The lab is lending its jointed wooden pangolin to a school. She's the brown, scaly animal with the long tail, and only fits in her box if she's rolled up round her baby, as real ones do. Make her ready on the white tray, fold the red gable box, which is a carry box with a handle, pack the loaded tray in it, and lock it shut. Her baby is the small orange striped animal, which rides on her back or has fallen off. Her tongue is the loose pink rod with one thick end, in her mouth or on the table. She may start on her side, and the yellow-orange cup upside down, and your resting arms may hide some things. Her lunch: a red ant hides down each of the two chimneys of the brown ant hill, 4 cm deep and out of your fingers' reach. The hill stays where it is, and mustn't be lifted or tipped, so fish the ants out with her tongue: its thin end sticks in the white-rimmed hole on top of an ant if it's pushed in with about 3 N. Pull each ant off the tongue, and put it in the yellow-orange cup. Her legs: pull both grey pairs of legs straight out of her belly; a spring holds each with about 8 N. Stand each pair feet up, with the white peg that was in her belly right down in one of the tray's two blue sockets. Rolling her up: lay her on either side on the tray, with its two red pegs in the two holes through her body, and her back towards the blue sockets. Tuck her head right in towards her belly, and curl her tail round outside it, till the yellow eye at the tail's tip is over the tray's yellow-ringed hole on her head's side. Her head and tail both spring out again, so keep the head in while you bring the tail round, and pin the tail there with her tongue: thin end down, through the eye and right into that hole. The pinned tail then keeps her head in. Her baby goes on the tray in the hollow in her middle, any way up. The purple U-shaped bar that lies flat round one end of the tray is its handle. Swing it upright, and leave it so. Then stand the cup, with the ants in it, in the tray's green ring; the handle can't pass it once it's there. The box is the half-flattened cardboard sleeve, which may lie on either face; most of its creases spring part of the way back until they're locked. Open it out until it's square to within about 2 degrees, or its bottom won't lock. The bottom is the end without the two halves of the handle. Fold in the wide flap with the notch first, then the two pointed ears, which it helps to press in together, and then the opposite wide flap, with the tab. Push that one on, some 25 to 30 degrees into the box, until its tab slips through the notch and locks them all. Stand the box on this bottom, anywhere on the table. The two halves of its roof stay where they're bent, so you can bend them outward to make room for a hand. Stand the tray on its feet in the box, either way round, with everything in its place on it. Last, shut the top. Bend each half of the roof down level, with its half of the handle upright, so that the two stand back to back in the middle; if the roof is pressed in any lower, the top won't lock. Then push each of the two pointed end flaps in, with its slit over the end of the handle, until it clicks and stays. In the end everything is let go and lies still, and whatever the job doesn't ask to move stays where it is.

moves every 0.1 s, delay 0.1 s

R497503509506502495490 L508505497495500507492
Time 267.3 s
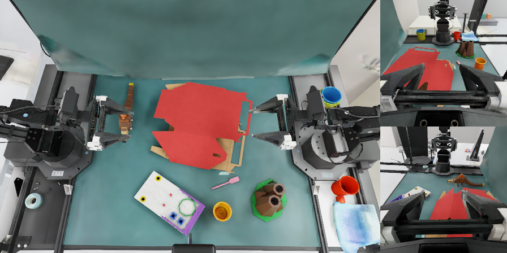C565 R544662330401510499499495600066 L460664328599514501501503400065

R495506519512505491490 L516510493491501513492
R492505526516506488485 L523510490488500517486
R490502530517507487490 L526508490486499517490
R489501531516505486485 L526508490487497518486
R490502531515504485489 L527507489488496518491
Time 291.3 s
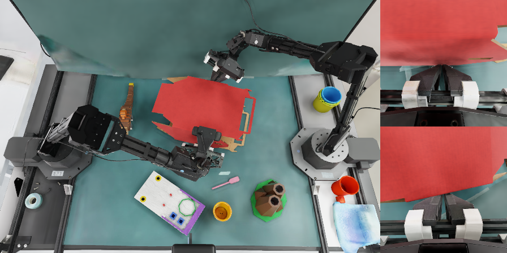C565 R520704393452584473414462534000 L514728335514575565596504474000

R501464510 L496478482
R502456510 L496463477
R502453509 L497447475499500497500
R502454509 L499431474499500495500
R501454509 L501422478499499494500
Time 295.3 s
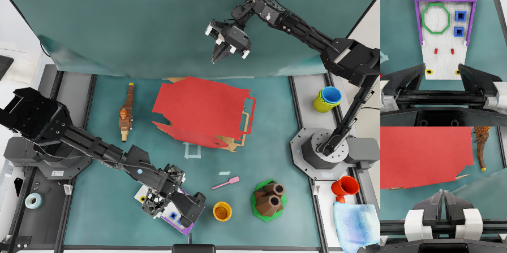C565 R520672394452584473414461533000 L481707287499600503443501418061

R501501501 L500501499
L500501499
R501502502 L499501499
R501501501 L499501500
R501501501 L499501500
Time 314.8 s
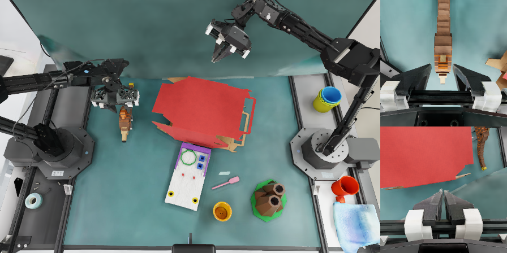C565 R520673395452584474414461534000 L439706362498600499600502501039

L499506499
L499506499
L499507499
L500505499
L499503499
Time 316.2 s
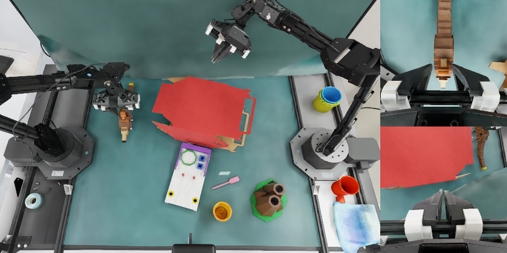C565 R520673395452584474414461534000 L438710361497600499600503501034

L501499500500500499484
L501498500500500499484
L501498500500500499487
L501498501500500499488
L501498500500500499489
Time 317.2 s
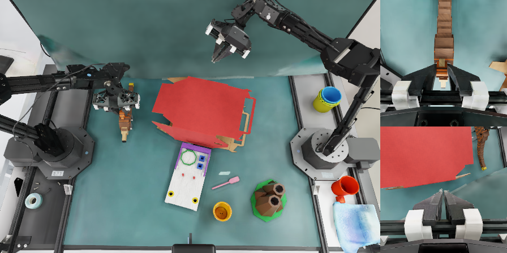C565 R520673395452584474414461534000 L438710361497600499600503501017

L501498501
L501481501
L500464501
L504452498
L507450495
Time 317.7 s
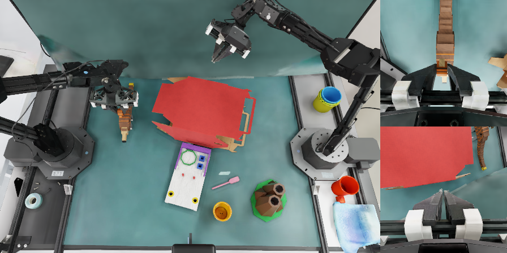C565 R520673395452584474414461534000 L438704361497600498600503501017

L511461487502507497490
L514473482503516496490
L516484477502521496490
L516489476501523497490
L516492475501523498490
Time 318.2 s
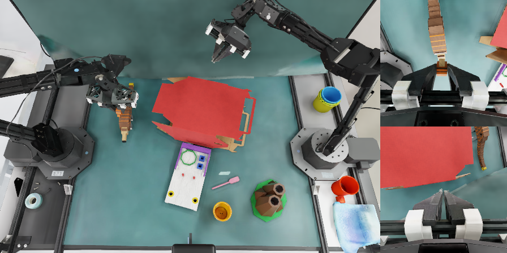C565 R520673395452584474414461534000 L441693354499600500599501483017

L517493473501523499490
L518494473501523499490
L518495473500524499490
L519496473500524499490
L519496472500523500490
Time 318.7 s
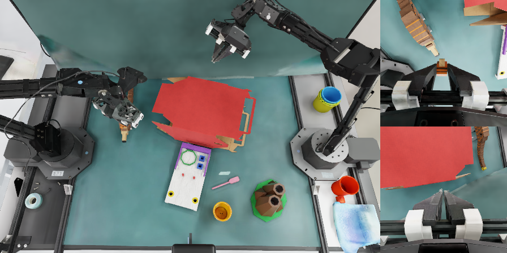C565 R520673395452584474414461534000 L447691342500600500586501449017

L519496471500523500490
L519496470500523500490
L520496470500523500490
L521497469500523500490
L523498468500523500490
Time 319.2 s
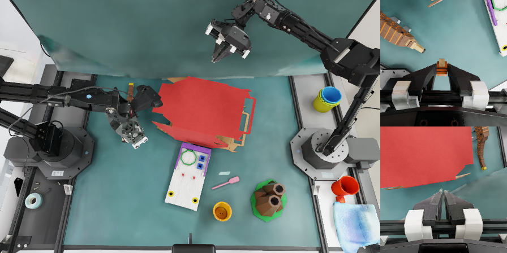C565 R520673395452584474414461534000 L454691329498600500563502423017

L525499468500523500490
L528500469500523500490
L531502469500523500490
L523500479500515500490
L524501481500514500490
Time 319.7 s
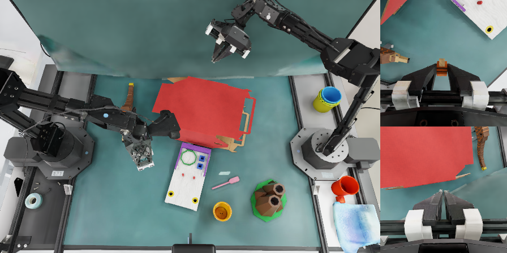C565 R520673395452584474414461534000 L463693316496600501533502406017

L529503480500515500490
L529503481500514499490
L531504478499515499490
L533505478499516499490
L534505478499515498490
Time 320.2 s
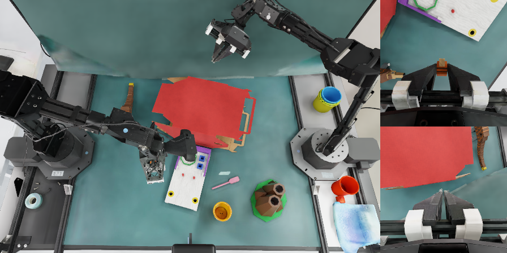C565 R520673395452584474414461534000 L474696308494600502512503401017

L534505476499515498490
L536504475499515497490
L536504476499515497490
L534506477498514497490
L530506481498512497490
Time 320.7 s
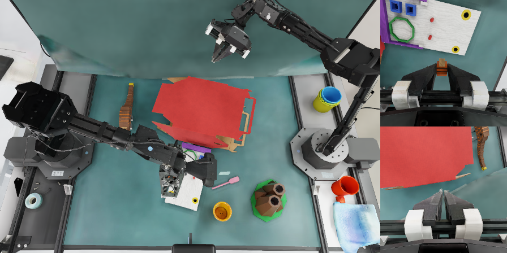C565 R520673395452584474414461534000 L488702299495600503489502401017

L526504484499510496490
L522502486499508496490
L516497489498506497490
L511499493498503497490
L507500496499501497490
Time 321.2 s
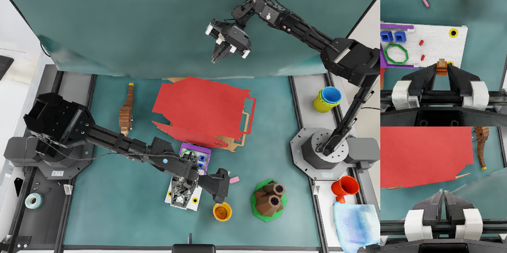C565 R520673395452584474414461534000 L496707293496600503476502403017

L506500496499501497490
L504501497
L503502498
L502503498
L502504498
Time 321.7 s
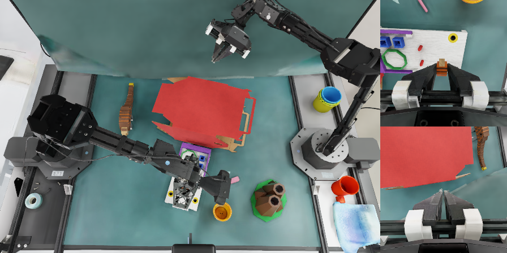C565 R520673395452584474414461534000 L497709293498600502476502403017

L501501498
L501498498
L501496498
L501495498
L501495498
L501495498
L501495498
L501495498
L501495498
L501495499
L501495499
L501495500
L501495500
L501495500
L501495499
L501495500
L501504498
L501512497
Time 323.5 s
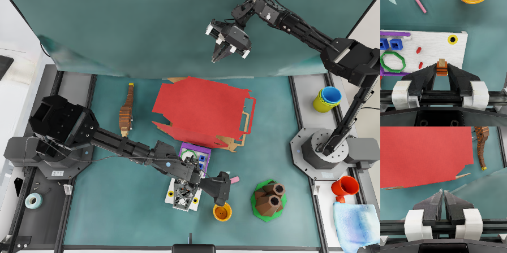C565 R520673395452584474414461534000 L497711293498600502476502403017

L500513498
L499516498
L499515498
L499514499
L498513499
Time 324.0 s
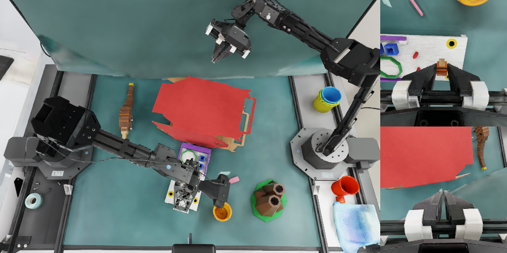C565 R520673395452584474414461534000 L498716292500600502475501403017

L498513499
L499510499
L499510499
L498511500
L499509500
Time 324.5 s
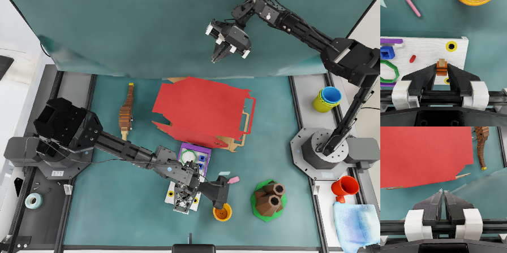C565 R520673395452584474414461534000 L497719291500600502475501403017

L499506500
L499504500
L499503501
L499503500
L499503500
L499502500
hold
hold
L499502500
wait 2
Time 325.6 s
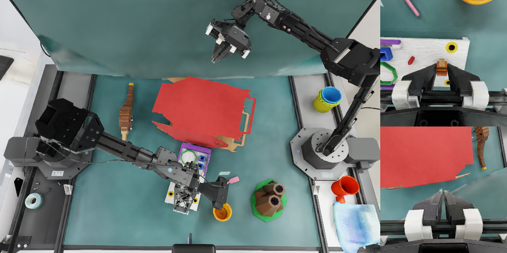C565 R520673395452584474414461534000 L497721291499600502475501403017

L500503500
L500505500
L500504501
L500502501
L500501501500500500516
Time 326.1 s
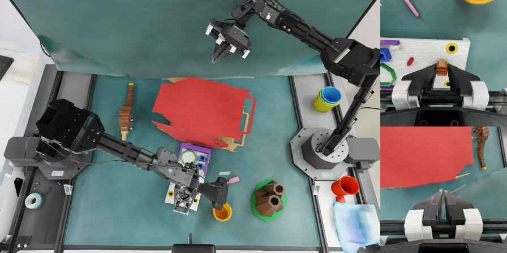C565 R520673395452584474414461534000 L497722291499600502475501403017

L500500501500500500516
L500500501500500500512
hold
hold
hold
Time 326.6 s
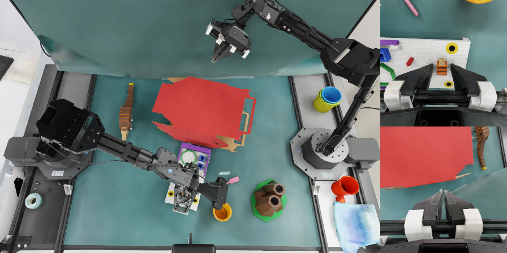C565 R520673395452584474414461534000 L497722291499600502475501403031

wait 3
L500487500
L501475500
L502464500
L506454499499500497500
L504452500499501496500
L501452503499501496500
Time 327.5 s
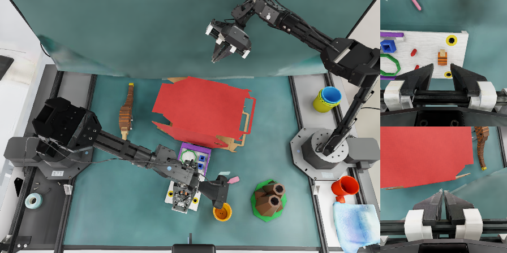C565 R520673395452584474414461534000 L496715292496600503475502403031

L494458507497508498500
L489463511495516500500
L483470517494519501500
L477475523494518503500
L475476524493518503500
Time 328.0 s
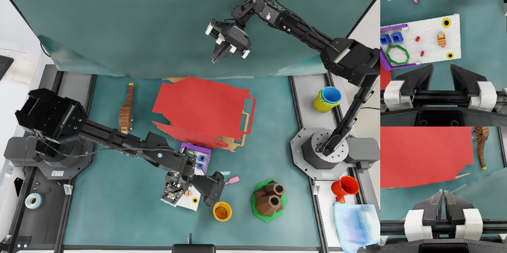C565 R520673395452584474414461534000 L491702295494600499456497410031

L474477523493519503500
L473478523492519502500
L473479522492518502500
L472479523491518502500
L472479522490518501500
